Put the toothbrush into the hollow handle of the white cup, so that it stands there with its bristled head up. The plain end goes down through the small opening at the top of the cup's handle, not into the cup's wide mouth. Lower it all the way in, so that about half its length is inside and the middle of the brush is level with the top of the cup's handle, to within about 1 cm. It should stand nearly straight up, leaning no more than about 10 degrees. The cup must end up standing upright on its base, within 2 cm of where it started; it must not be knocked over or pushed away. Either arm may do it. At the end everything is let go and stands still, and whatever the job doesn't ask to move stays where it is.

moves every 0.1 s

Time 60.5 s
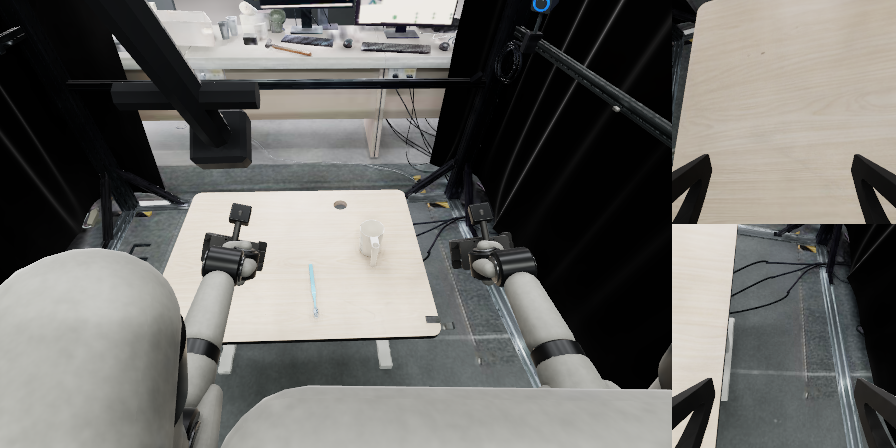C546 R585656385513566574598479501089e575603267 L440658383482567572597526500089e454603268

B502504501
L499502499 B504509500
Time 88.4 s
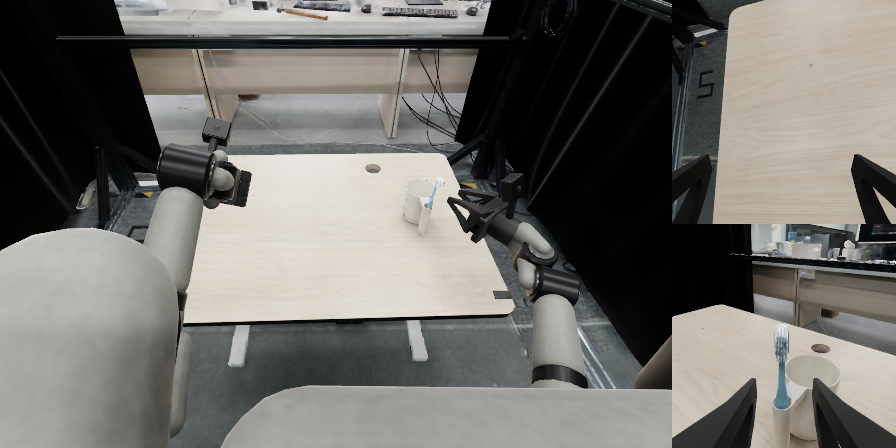C546 R563616386437500578578499563035e565609262 L440608383482567572597526500089e446597274

hold
hold
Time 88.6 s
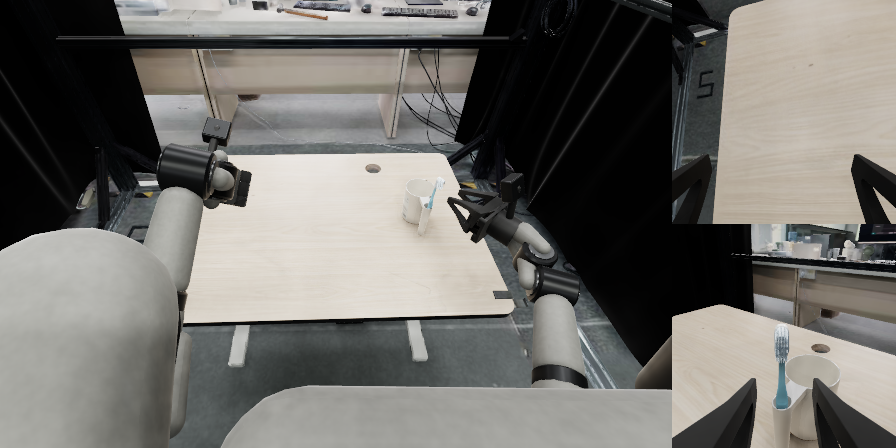C546 R563616386437500578578499563035e565609262 L440608383482567572597526500089e446597274

hold
hold
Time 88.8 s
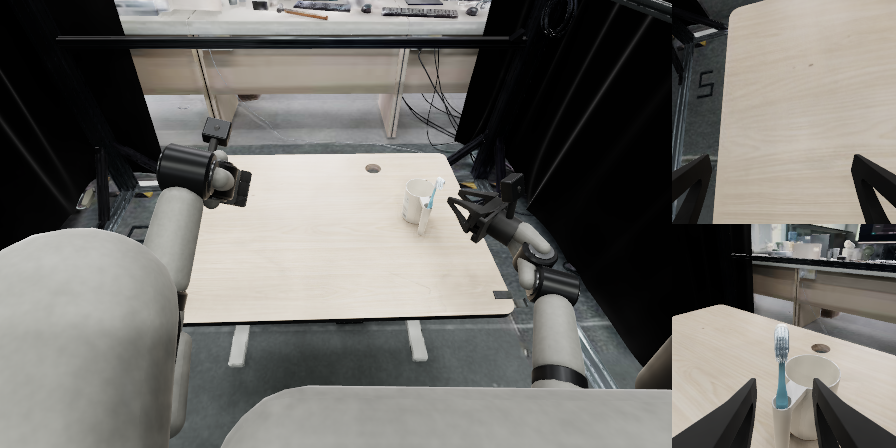C546 R563616386437500578578499563035e565609262 L440608383482567572597526500089e446597274

done
